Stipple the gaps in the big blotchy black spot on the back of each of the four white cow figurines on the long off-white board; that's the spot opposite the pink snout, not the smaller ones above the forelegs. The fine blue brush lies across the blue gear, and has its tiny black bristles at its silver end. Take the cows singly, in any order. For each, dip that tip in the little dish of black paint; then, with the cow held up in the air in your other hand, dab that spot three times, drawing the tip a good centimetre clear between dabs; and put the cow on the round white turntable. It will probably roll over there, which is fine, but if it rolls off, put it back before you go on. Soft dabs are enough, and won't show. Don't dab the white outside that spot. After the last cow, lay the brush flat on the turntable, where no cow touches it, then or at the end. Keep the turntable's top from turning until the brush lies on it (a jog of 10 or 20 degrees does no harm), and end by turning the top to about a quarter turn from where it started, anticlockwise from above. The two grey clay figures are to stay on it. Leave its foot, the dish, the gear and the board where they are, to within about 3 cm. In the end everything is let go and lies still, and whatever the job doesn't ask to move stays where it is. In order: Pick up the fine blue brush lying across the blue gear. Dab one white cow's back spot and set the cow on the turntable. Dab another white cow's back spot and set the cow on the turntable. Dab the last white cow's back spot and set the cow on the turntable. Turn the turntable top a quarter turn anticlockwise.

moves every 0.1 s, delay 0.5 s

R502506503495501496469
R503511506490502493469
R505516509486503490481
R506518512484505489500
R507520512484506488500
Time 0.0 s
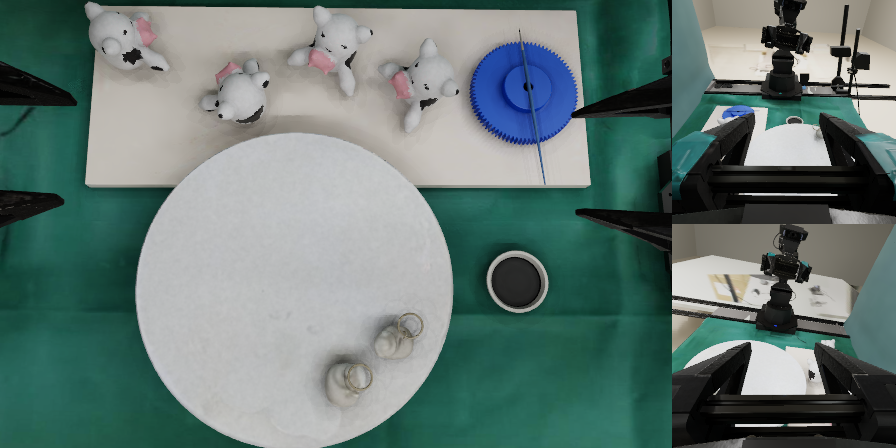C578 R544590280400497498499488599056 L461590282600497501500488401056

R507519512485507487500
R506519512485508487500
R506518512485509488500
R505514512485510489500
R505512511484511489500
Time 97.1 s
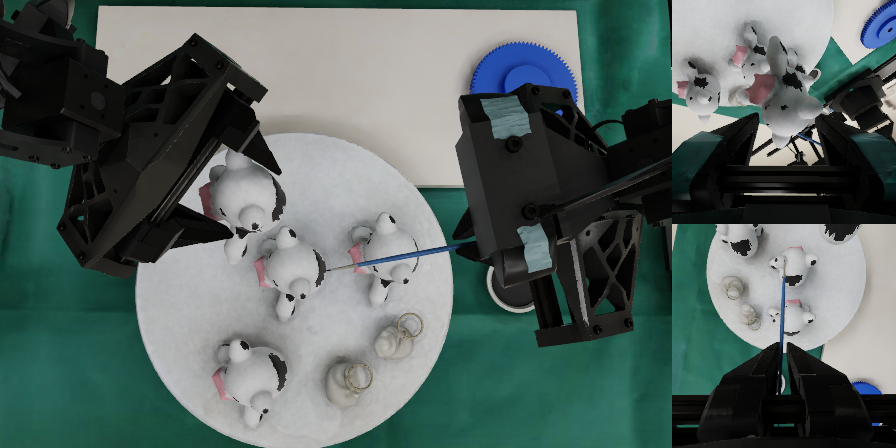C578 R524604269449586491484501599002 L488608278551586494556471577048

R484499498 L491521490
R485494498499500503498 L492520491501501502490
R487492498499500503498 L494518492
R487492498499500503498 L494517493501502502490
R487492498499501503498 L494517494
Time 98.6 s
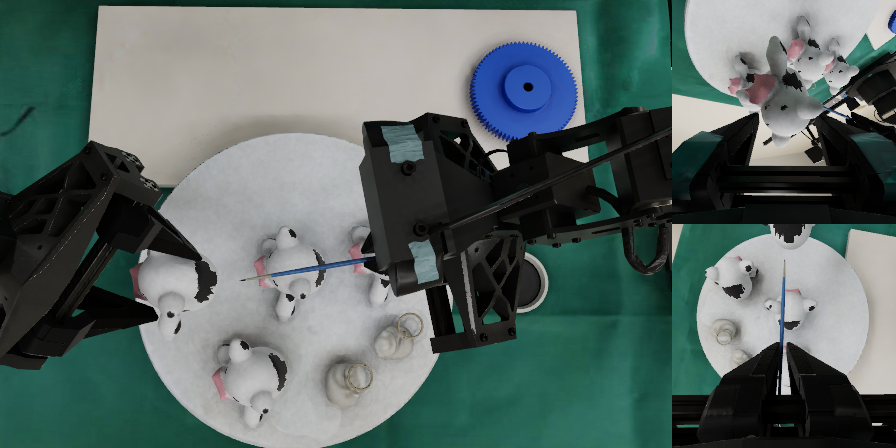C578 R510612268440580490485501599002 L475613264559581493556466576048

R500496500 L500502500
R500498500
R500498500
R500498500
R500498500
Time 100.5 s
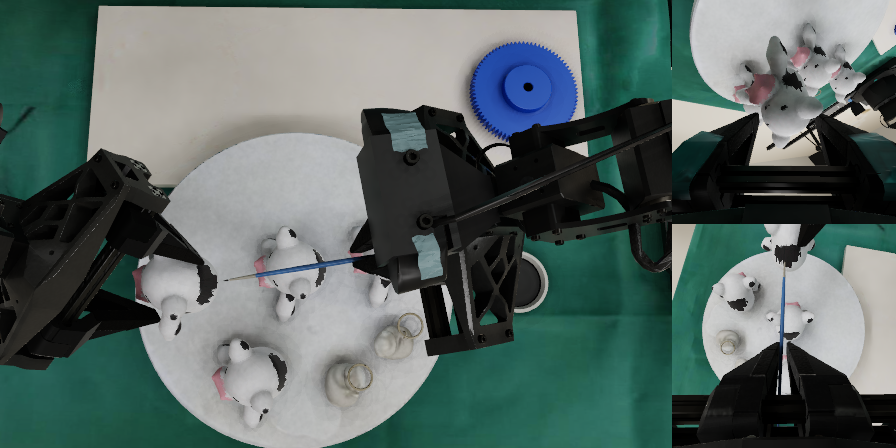C578 R507608267437577489485501599002 L474616264556582493557467575048

R492511499
R494510500
R495509500
R497508499
R497508499
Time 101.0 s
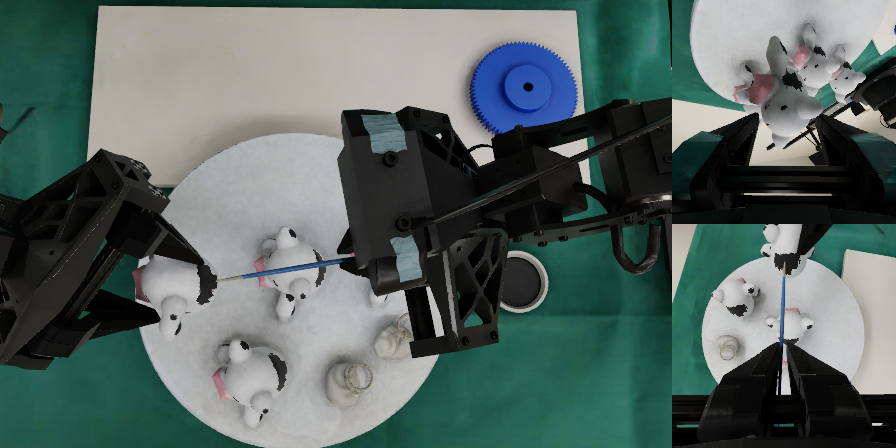C578 R505608267437577489485501599002 L474616264556582493557467575048

R497508500
R497508500
R497508500
R497508500
R498508499
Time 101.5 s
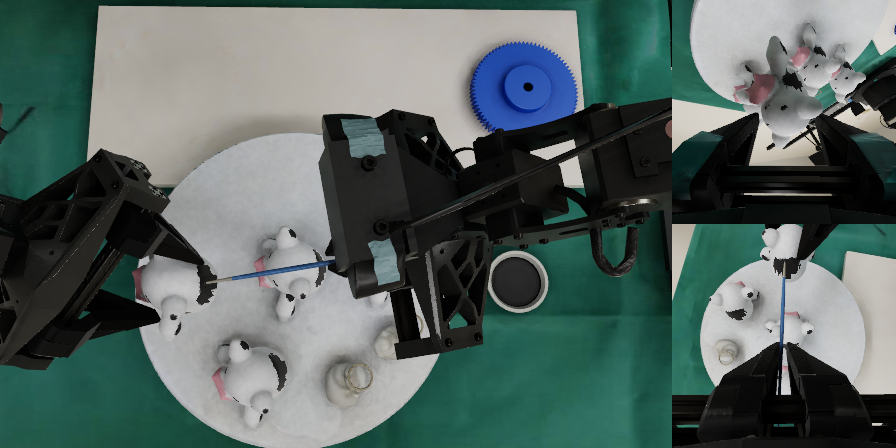C578 R503608267437577489485501599002 L474616264556582493557467575048

R498508499
R497508499
R497508500
R500500500500500500498
R500500500
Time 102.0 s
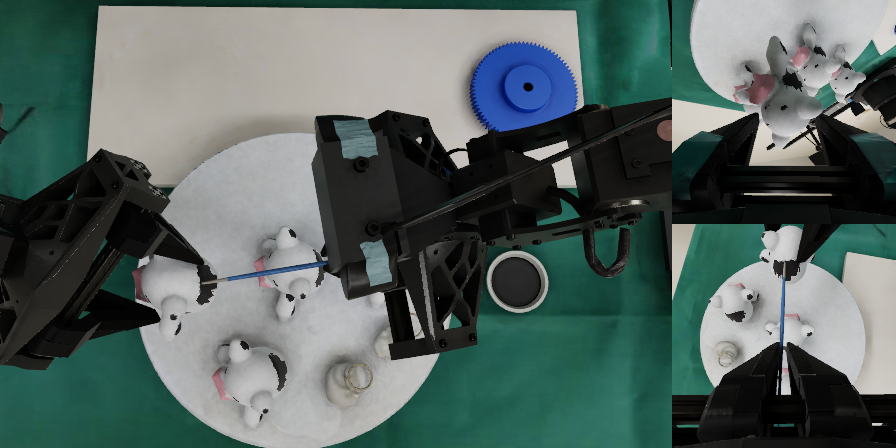C578 R502608267437577489485501599002 L474616264556582493557467575048

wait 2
R508499501
R515497501
R515497501
R515498501
R516501501
R515501501
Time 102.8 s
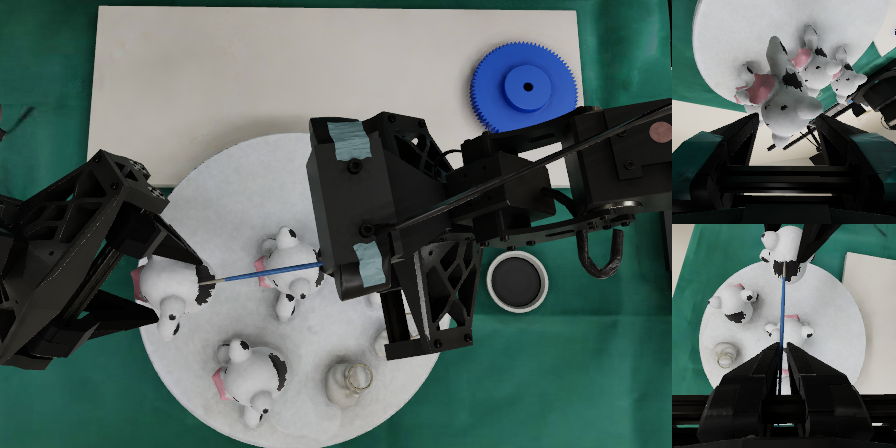C578 R502609267437577489485501599002 L474617264556582493558467575048

R514501501
R507504500
R501505500
R497507499
R497507499
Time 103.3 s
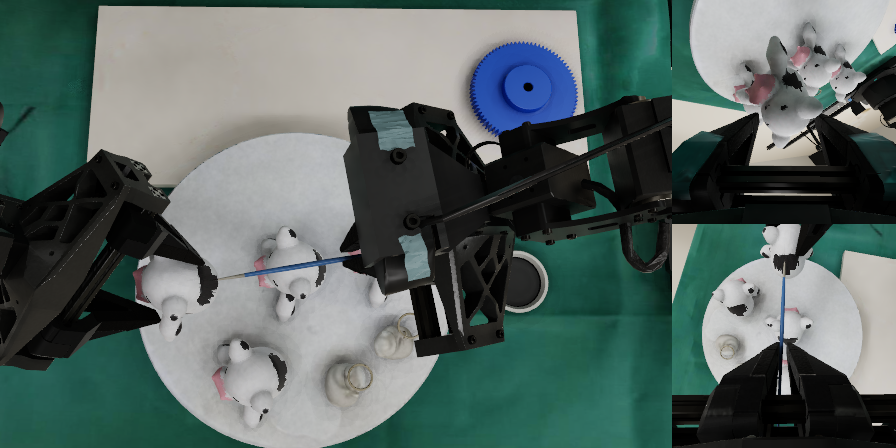C578 R506606267436576490485501599002 L474616264557582493557467575048

R497507499
R498505499
R499505499
R499505499
R499505499
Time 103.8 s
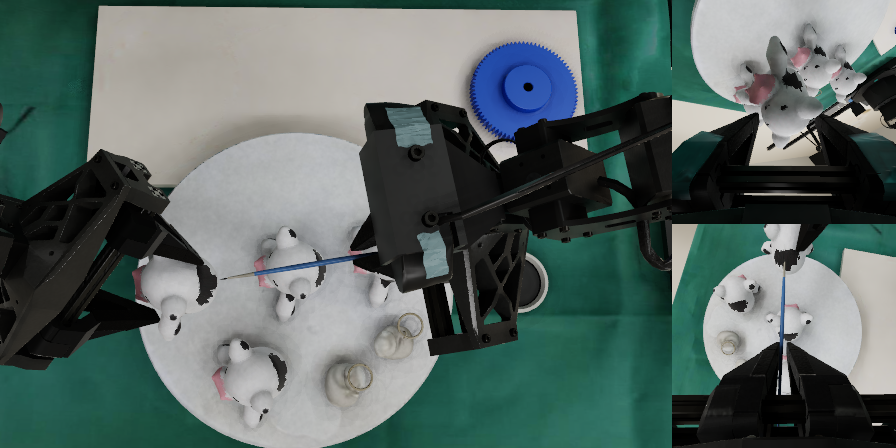C578 R507606267436576490485501599002 L474617264556582493558467575048

R500503500
R500501500
hold
hold
hold
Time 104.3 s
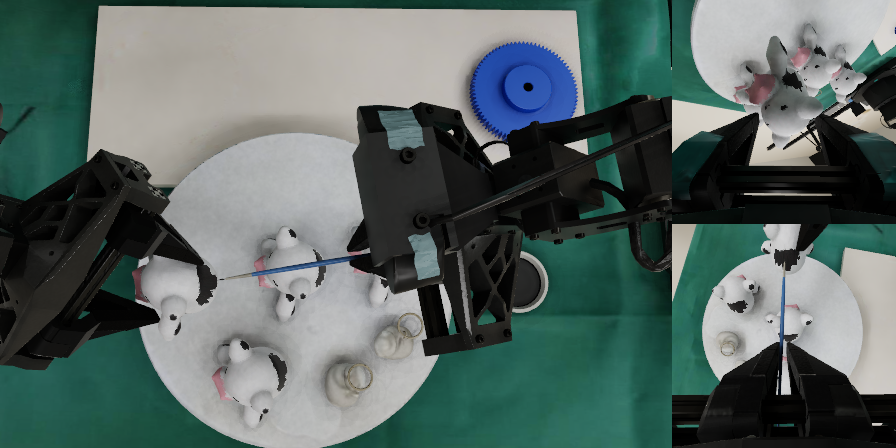C578 R507607267437577490485501599002 L474617264556582493558467575048

hold
R499503500
R498506500
R497506500
R497507500
R498508499
R498507499
R498506499
R497506500
R496504500
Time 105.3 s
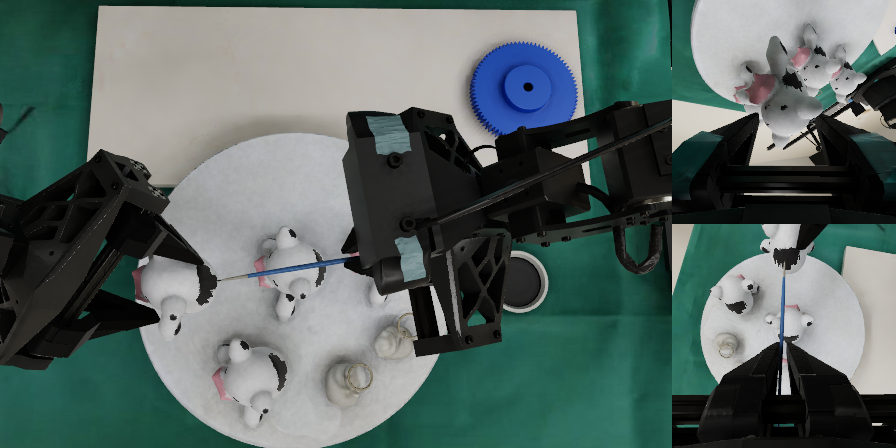C578 R506609267437577490485501599002 L474617264556582493558467575048

R494502499
R495500499
R496499499
R498499499
R498500500
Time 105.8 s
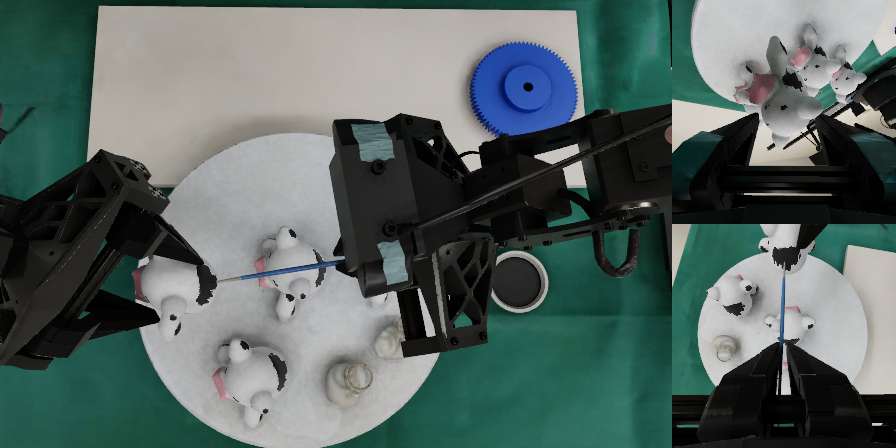C578 R504611267437577490485501599002 L474617264556582493558467575048

R498500500
R498499500
R498499500
R500500500
hold
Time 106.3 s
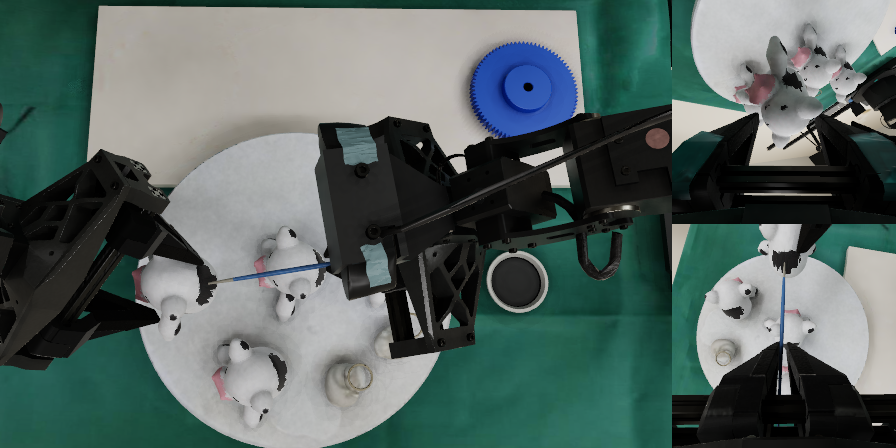C578 R503612267438577490485501599002 L474617264556582493558467575048

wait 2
R508498501
R516496502
R522494503
R525492503
R512496502
R500499500
R497501499
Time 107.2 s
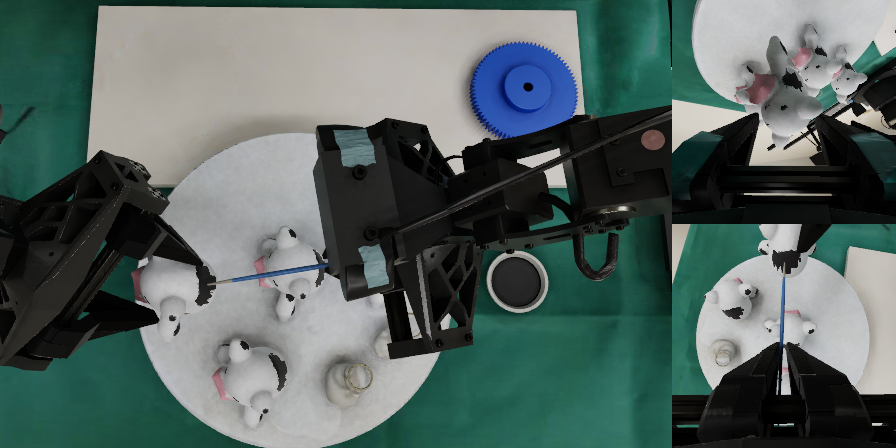C578 R503612267438577490485501599002 L474617264556582493558467575048

R494502500
R492502499
R491502499
R491501499
R491500499
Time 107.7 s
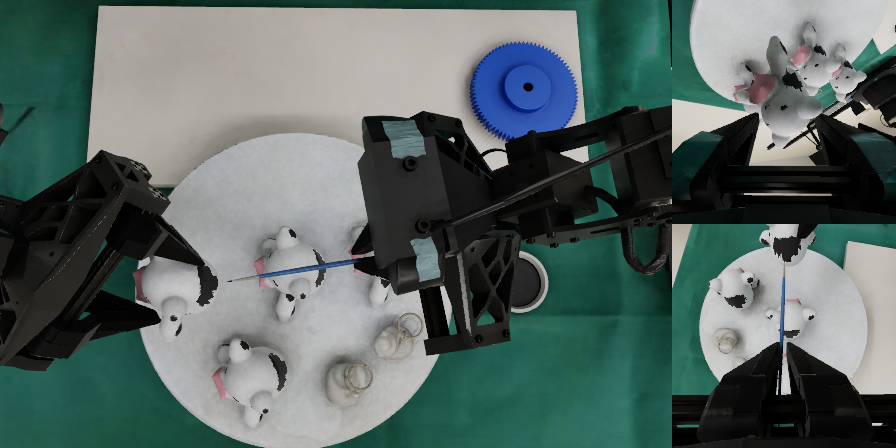C578 R508610267437577489485501599002 L474616264557582493558467575048

R492500499
R492501499
R495500500
R497499500
R498499500
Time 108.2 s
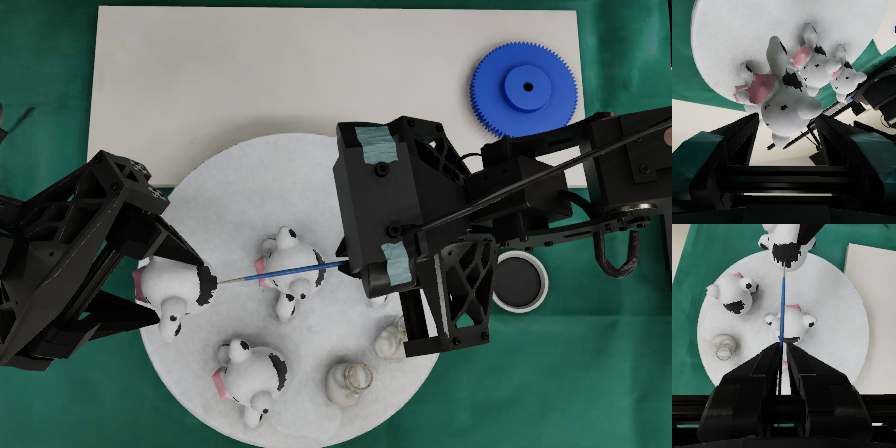C578 R505612267437577490485501599002 L474616264556582493558467575048

hold
hold
hold
hold
R499498500
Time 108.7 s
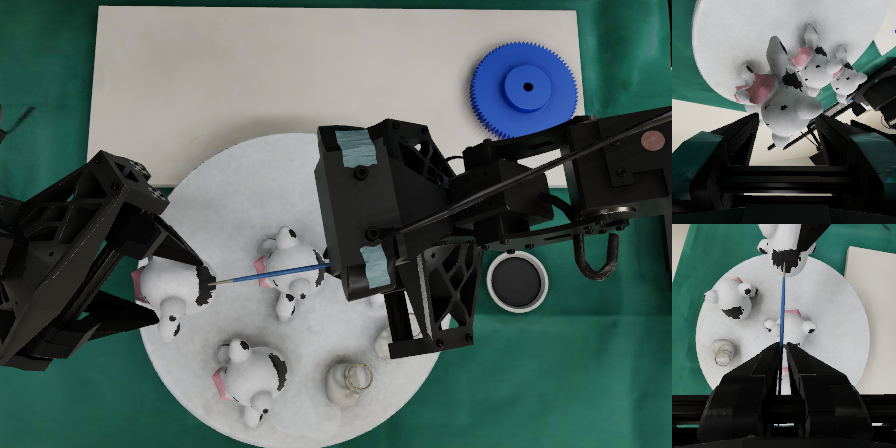C578 R503612267437577490485501599002 L474617264556583493558467575048

R507496501
R515494502
R522493503
R526493503
R514497502
R502501501
R499503500
R496504500
R493504500
R492503499
R492503500
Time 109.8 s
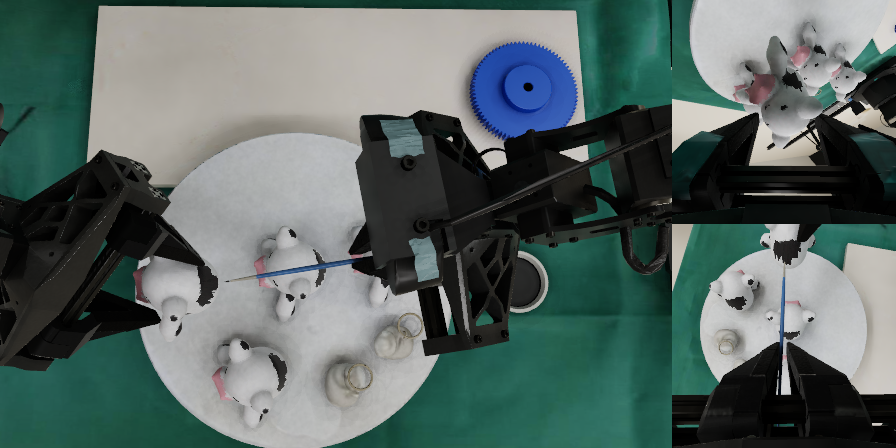C578 R507610267437577489485501599002 L474616264557582493558467575048

R494502500
R494502500
R495502500
R497501500
hold
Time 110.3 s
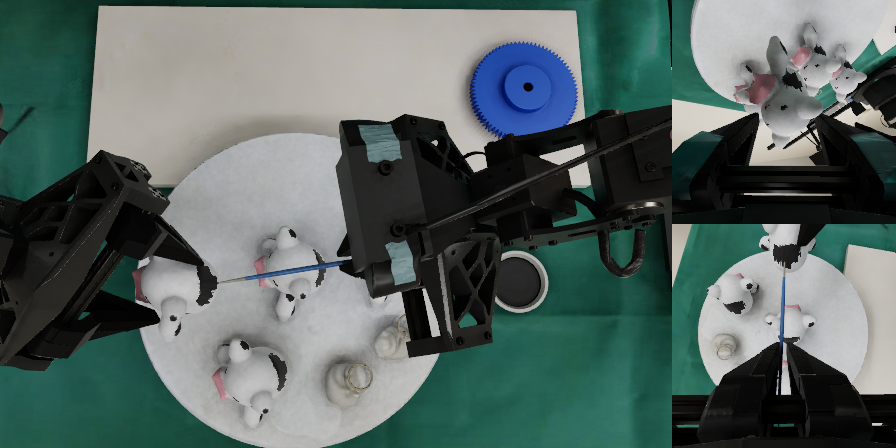C578 R505611267437577489485501599002 L474616264556582493558467575048

hold
hold
R505499501
R509498501
R515497502 L502515499499496501490
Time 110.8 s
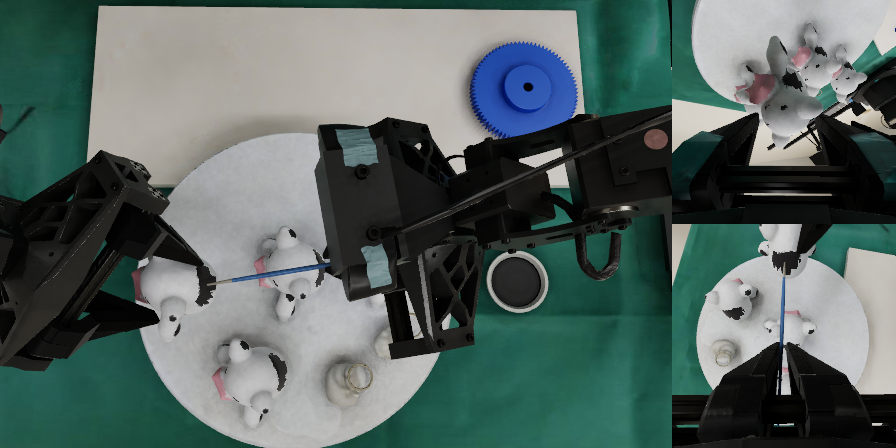C578 R502612267437577489485501599002 L474617264556582493558467575048

R519496502 L503528499499493502490
R518496502 L501531498499494503490
R518496502 L498529497500498502490
R517497502 L497526497
R516497502 L497524497501500502490
R515498502 L496521497
R513500502 L496519497
R510500501 L495514498
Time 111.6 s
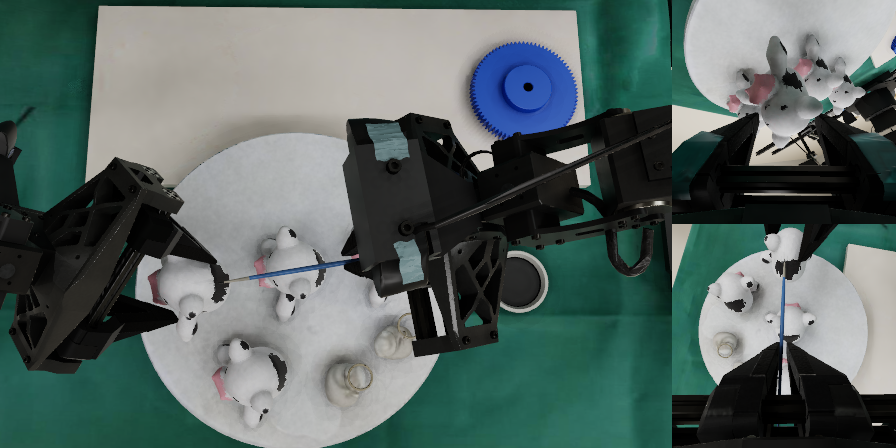C578 R507610267437577489485501599002 L476623265557582496551469580048

R510500502 L495512498
R512500502 L495512498
R513499502 L495513498
R513499502 L495512498
R512500502 L495511498
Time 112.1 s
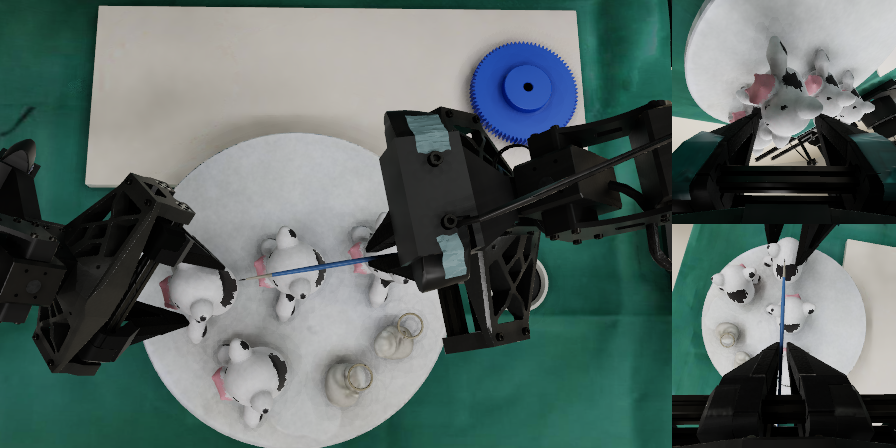C578 R511609267437577489485501599002 L477630265557582497550469581048

R509501502 L495509498
R507502501 L495508498
R506502501 L495507498
R506502501 L494506498
R505502501 L494506498
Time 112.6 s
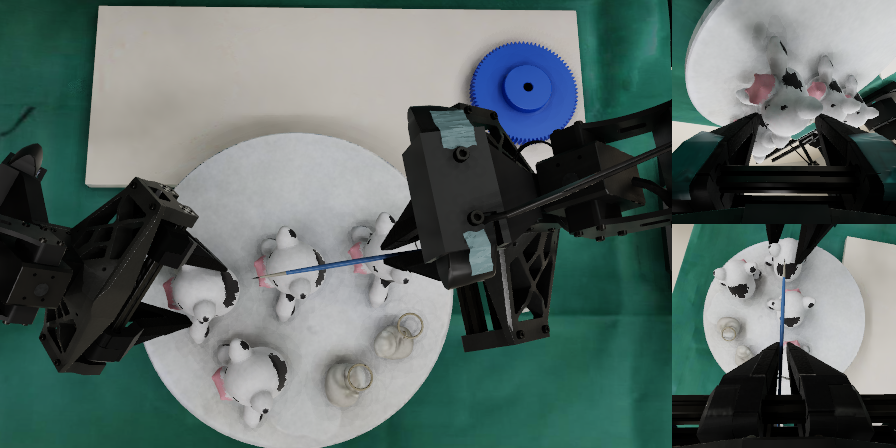C578 R514608268437577489485501599002 L477632265557582497550469581048

R505502501 L494506498
R504502501 L496504498
R502501501 L497503500
L498502500
hold
hold
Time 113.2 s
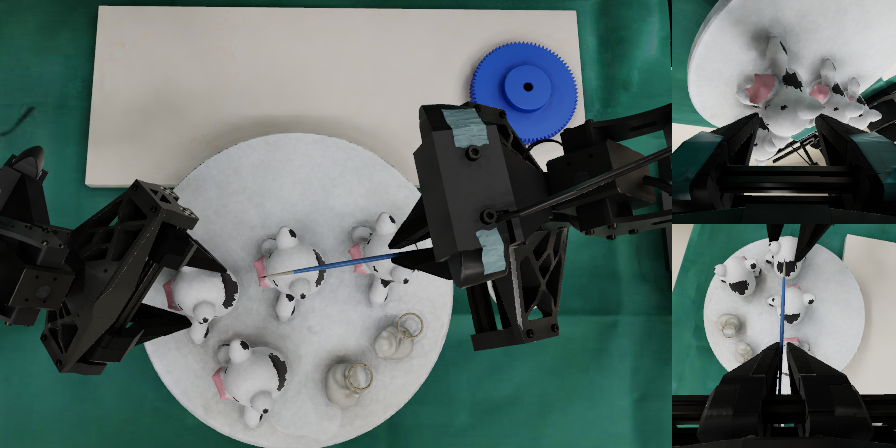C578 R515608268437577489485501599002 L476633264556583496551469580048

hold
hold
L500500500500499500514
L500500500500499500508
L500500500500500500507
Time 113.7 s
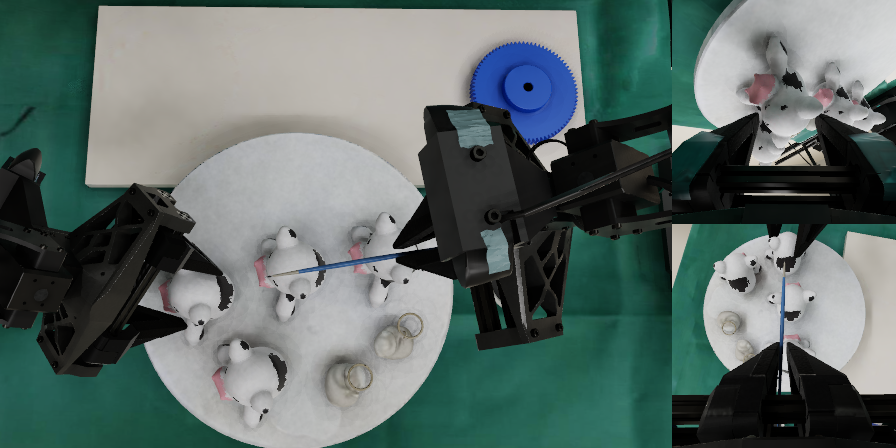C578 R516608268437577489485501599002 L475634264555583496551469580048

hold
hold
hold
R490508506499496501498 L496493501
R479513514498493504498 L492487502
R471520521497492505498 L488481502
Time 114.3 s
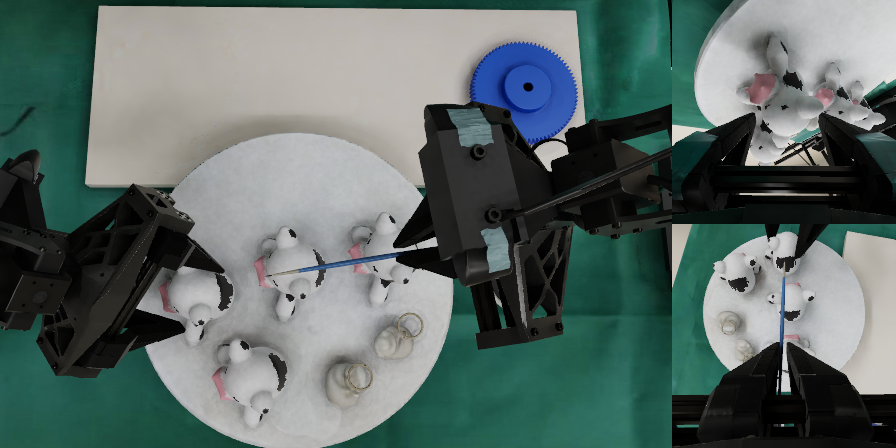C578 R516608268437577489485501599002 L475634264555583497551469581055

R468524522496491505498 L486479502
R471521518496492504498 L487481502
R469519517495492505498 L485482504
R468517518495491506498 L484483507
R469516518495492505498 L484485507
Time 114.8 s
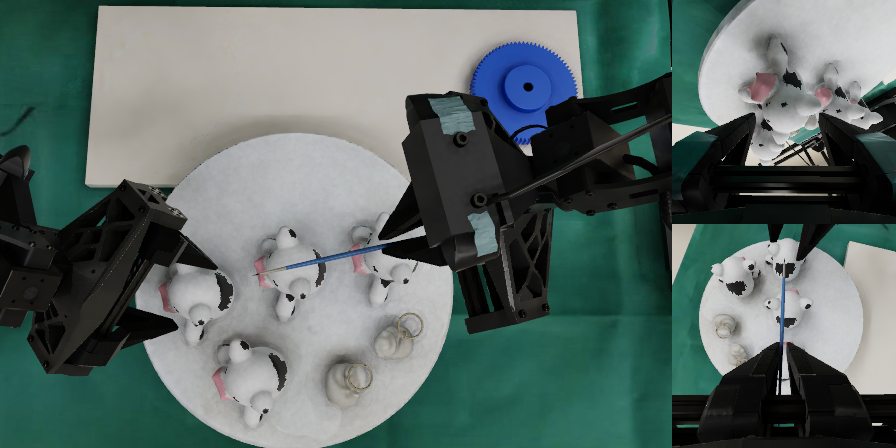C578 R512610271435575485478500597002 L474632265555584497551470581055

R469518518495492505498 L484485510
R469520517495491506498 L483485512
R471518516495492506498 L484486512
R477520513495493505498 L485488512
R483520508496494505498 L487489510
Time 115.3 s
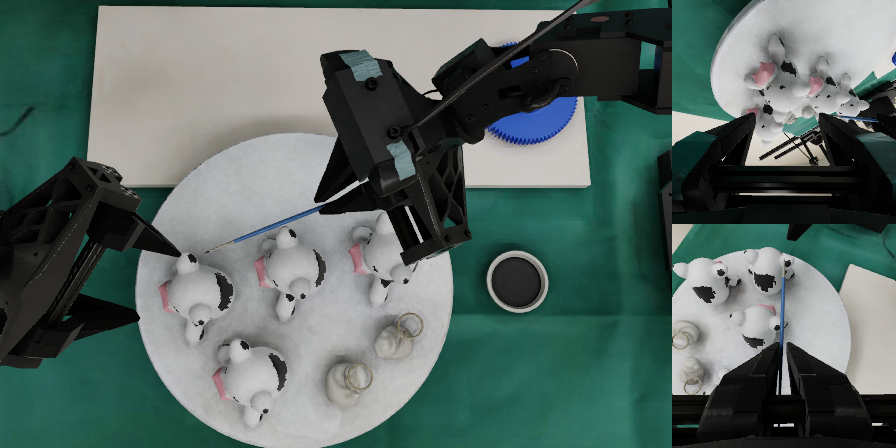C578 R500620281433569473463501593002 L467624266555583496551469580055

R487520504497495504498 L489491510
R489515503497496503498 L491493508
R491509502497497502498 L494496506
R494507500498498502498 L495496505
R496506499 L496496505
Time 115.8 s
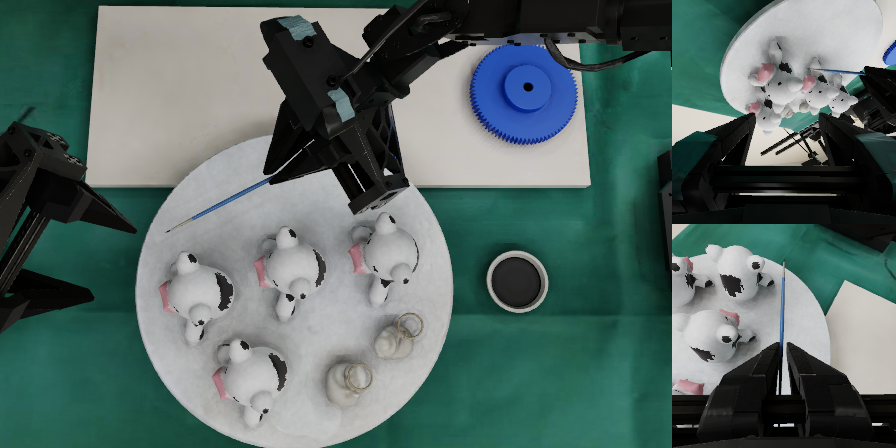C578 R490631289433562461450501587002 L460617270556583496551469580055

R497507498 L496496505
R498508498 L497496505
R498509498 L497496505
R499509498 L497496505
R500508498 L498496504
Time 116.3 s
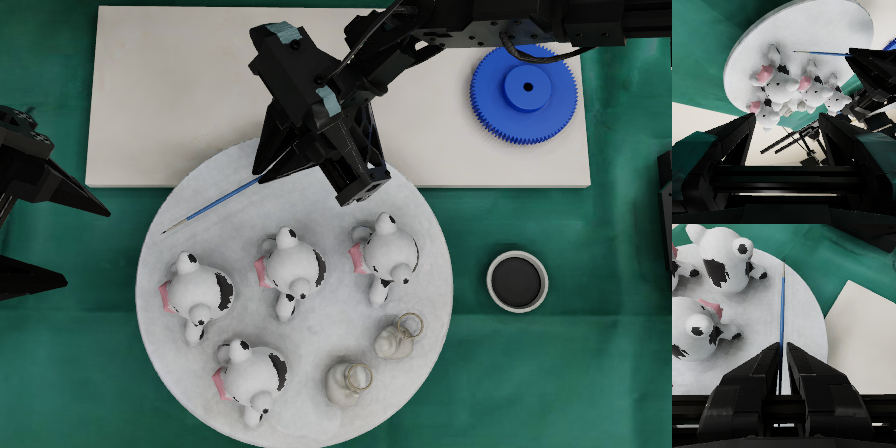C578 R487636290433560457447501585002 L456614272556583496551469580055

R500506498 L500497503
R500504498 L501498502
R501503498 L502499502
R501503498 L502498501
R501502498 L502499501
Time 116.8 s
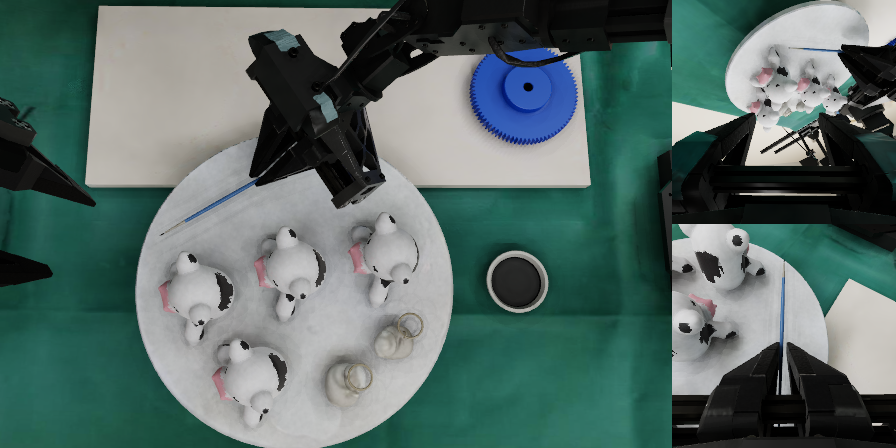C578 R486639291432560457447500585002 L454613274555583496551470580055

R501502498 L502499502
R501502498 L502499502
R501501498 L502499501
L502498500
L501498499
L501499500
hold
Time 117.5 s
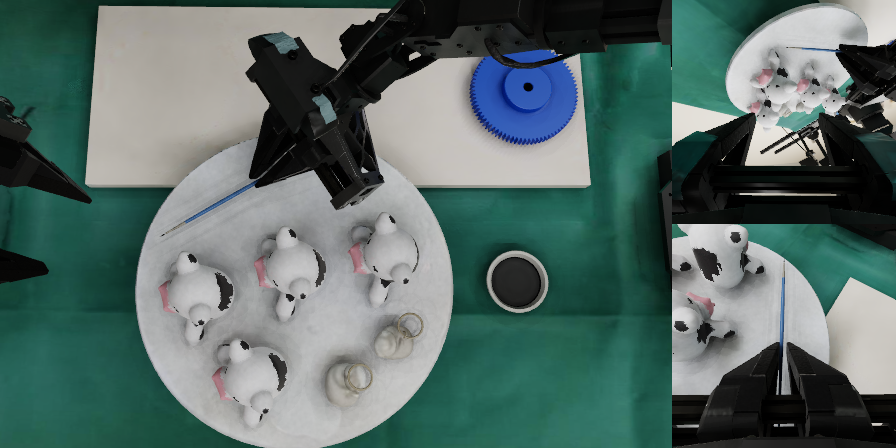C578 R486640291432559457447501585002 L454612274555583496551470580055

hold
R500507500
R500514500
R500513500
R500507501
R499503501500500500514
R500502500500500500511
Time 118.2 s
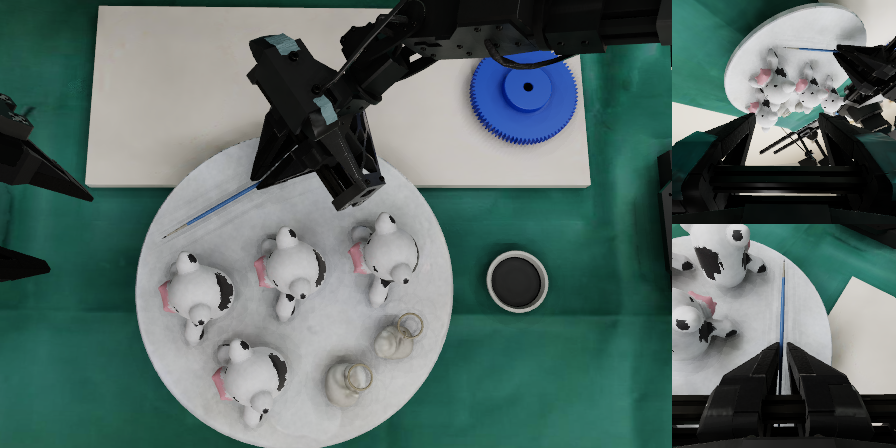C578 R487641290432559456447501585002 L454612274555583497551470580055

R500501501500500500507
hold
hold
hold
R501485499
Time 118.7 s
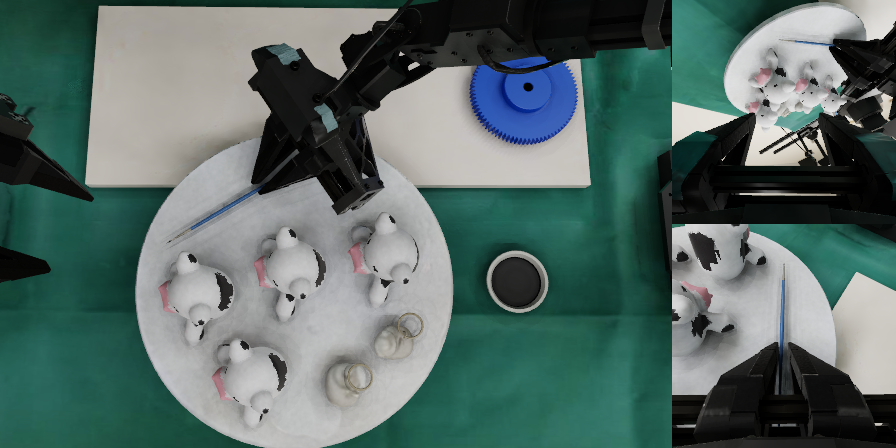C578 R487644290432559456446501584008 L454612274555583496551470581055

R501469499500501499500
R511452494502504496494
R520441488504507494494
R529452482506508493492
R533469477507507492500
R533481479506507493500
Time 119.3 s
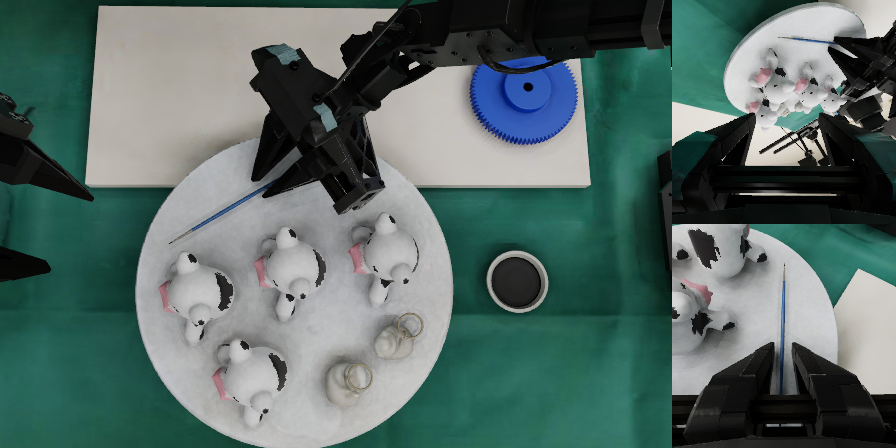C578 R487644290434560456447504585012 L454612274555583496551470581055

R534484480506507493500
R535487481506508493500
R534487480506508493500
R534489481507508493500
R535490480507508493500
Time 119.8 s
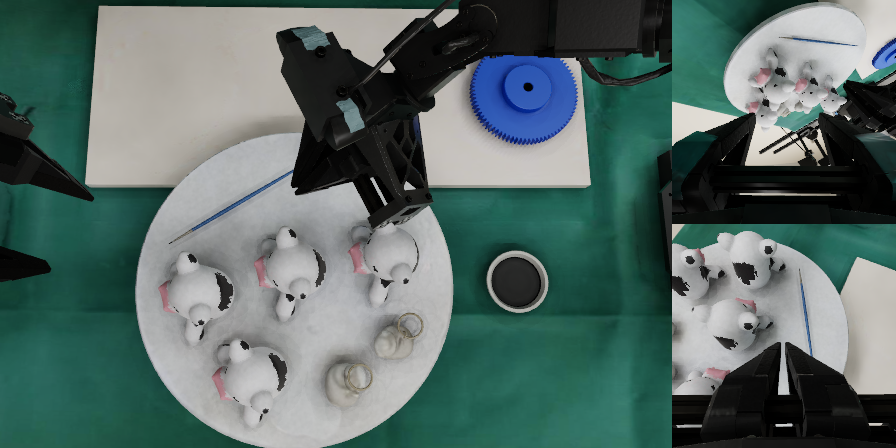C578 R498628285438570466459508591000 L454612274555583496551470581055

R533491481506507494500
R531503483507508493500
R529515485507509492500
R521516489506507494500
R513519492505505496500
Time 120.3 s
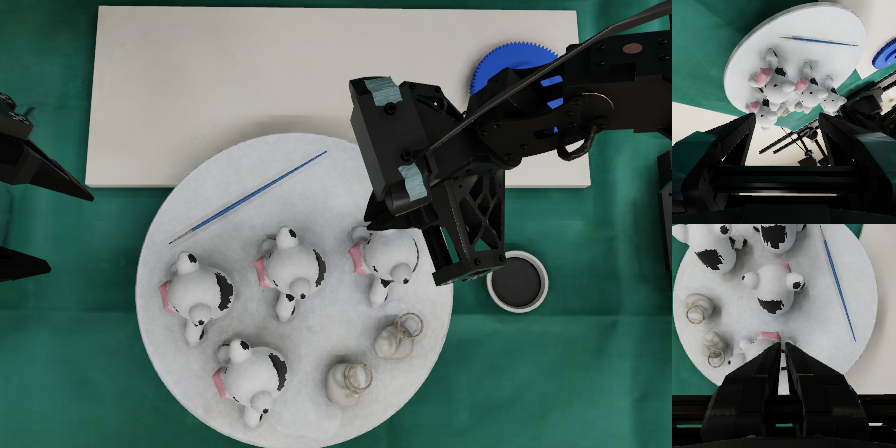C578 R513624276445581479476508597000 L454612274555583496551470581055

R508521495505504497500
R505523496504503497500
R504522495503502497500
R502516496503502498500
R500514497
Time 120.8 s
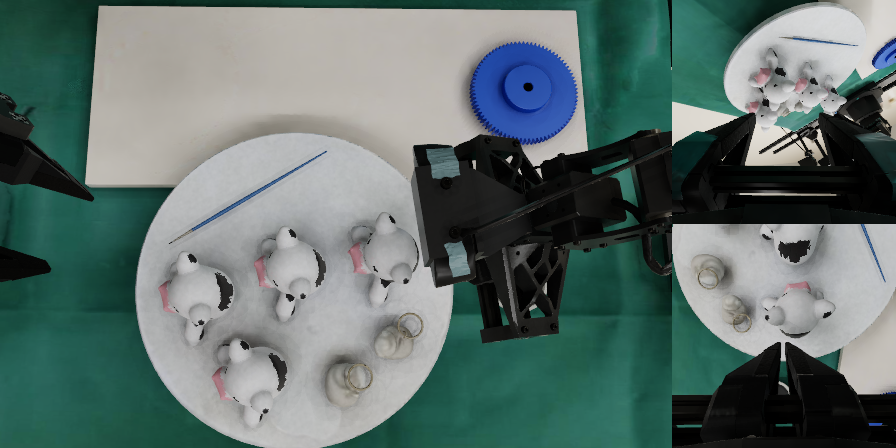C578 R526629269455589493492504600000 L454612274555583496551470581055

R499513497
R499513497
R498511497
R498511497
R499511497
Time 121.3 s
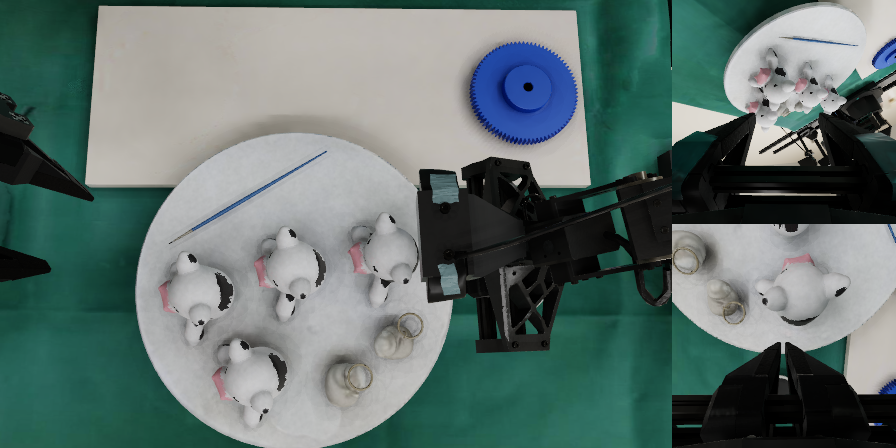C578 R528636269459591499499501600000 L454612274555583496551470581055

R499511497
R498507497
R499504497
R499503497
R498503497
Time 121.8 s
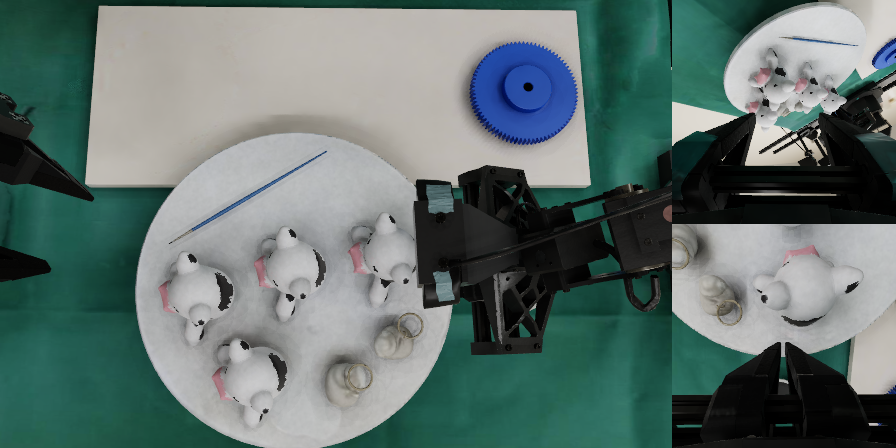C578 R529640268459591499499500600000 L454612274555583496551470581055

R498502497
R498502497
R499501497
R499501498
hold
hold
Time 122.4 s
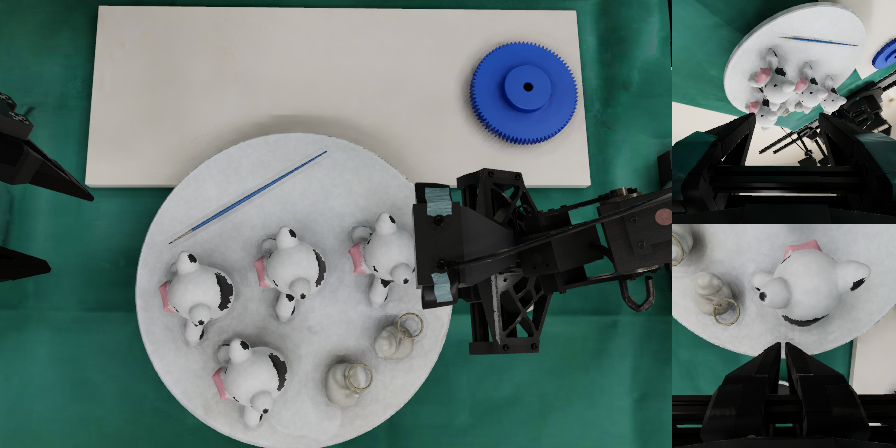C578 R529642268459591499499500600000 L454612274555583496551470581055

hold
hold
R500504501500501500500
R499509500
R500509500
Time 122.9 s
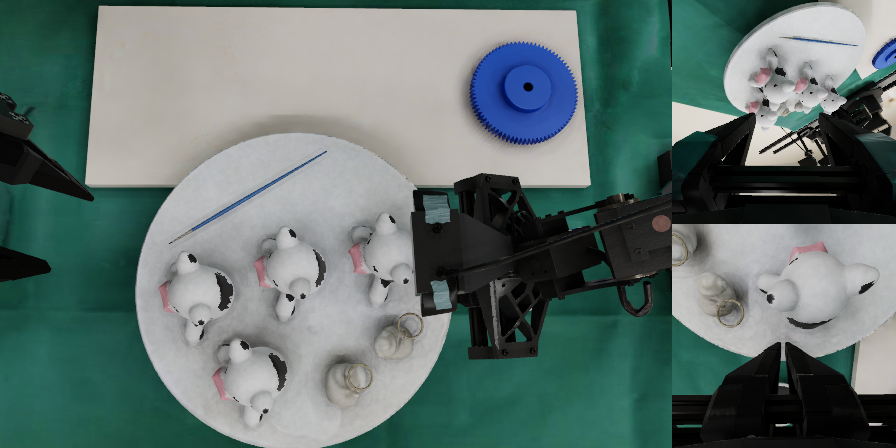C578 R528643268458591499497499600000 L454612274555583496551470581055

R500506500
R500504500
R500504500
R499504502500499500500
R500504505500497499500
R500504510500493499500
R501502514500491499500
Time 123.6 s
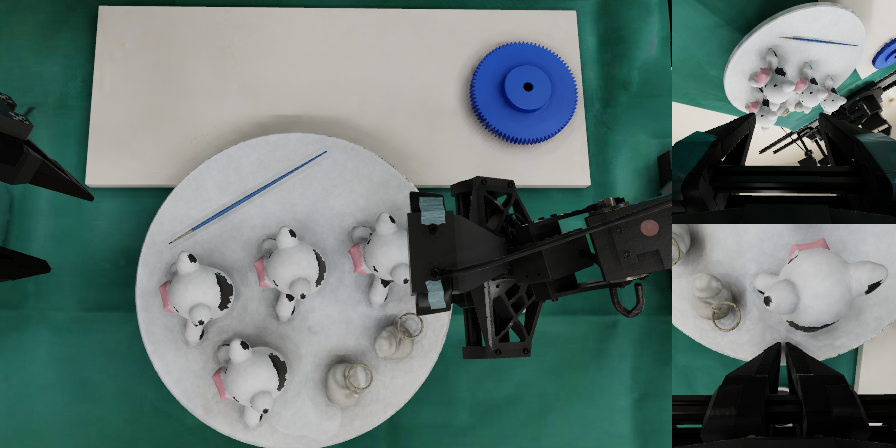C578 R528645268458591500499500600000 L454612274555583496551470581055

R501502518499490498500
R501501520499489498500
R500499520498488499500
R498500519498488499500
R495500519498488499500
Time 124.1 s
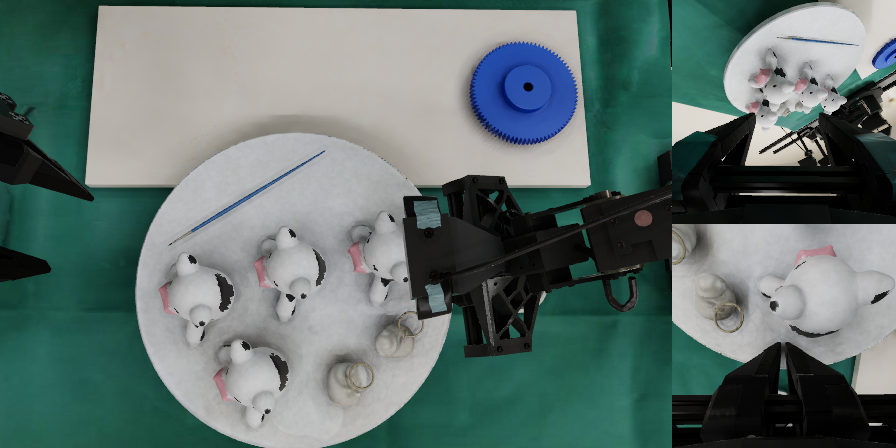C578 R527645268458591497490499600000 L454612274555583496551470581055

R493501519498487499500
R490500520498485499500
R490500520498484499500
R488499520498482499500
R487499520498482499500
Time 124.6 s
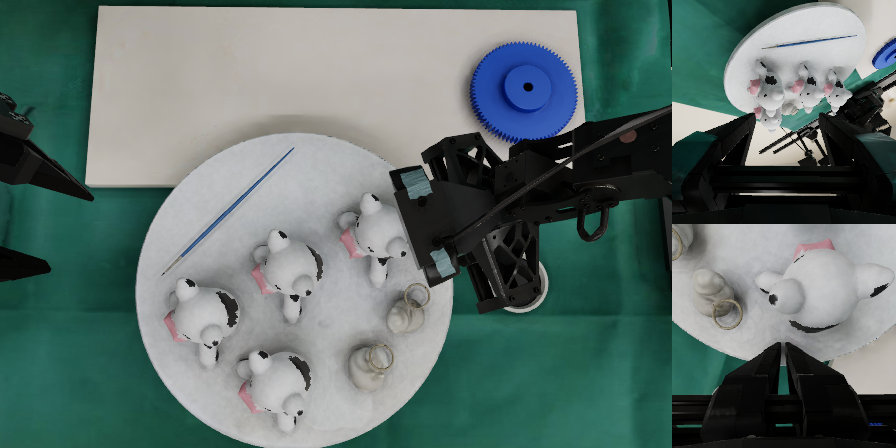C578 R527645276460591488468498595000 L454612274555583496551470581055

R485499520498481499500
R484498519498481500500
R482498519498480500500
R481499517498480499500
R480498516499480500500
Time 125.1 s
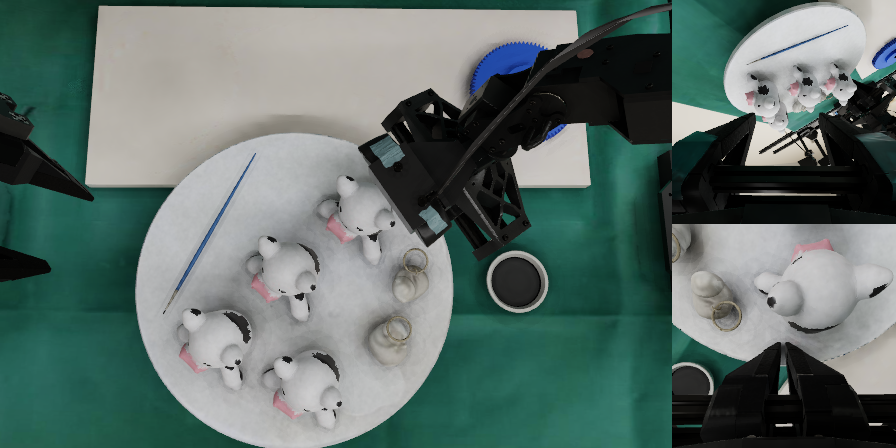C578 R523646285465591478443499582000 L454612274555583496551470581055

R480499514499480500500
R479498513499479500500
R478497511499479499500
R478497510499479499500
R478497509499479500500
